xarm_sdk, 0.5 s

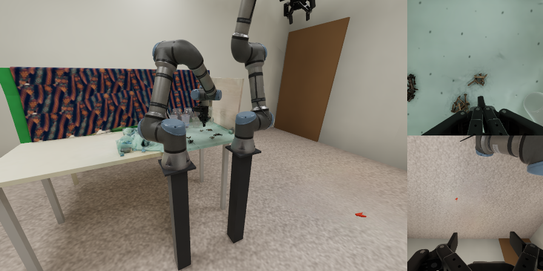R -46 -485 715, 9 -47 -88, 99 11 5, 88. L 452 -164 48, 0 -1 -100, 93 37 0, 0. Camera -757 422 445, 85 -41 -34, -43 -90 0
right.set_servo_cartesian([-46.0, -485.3, 715.3, 177.0, 28.6, 94.6])
right.set_gripper_position(850)
left.set_servo_cartesian([452.2, -163.6, 48.4, -179.9, 0.3, 111.9])
left.set_gripper_position(0)

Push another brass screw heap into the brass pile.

right.set_servo_cartesian([-46.1, -485.3, 715.3, 177.1, 28.6, 94.6])
left.set_servo_cartesian([450.0, -159.4, 14.6, -179.9, 0.3, 111.8])
left.set_gripper_position(2)
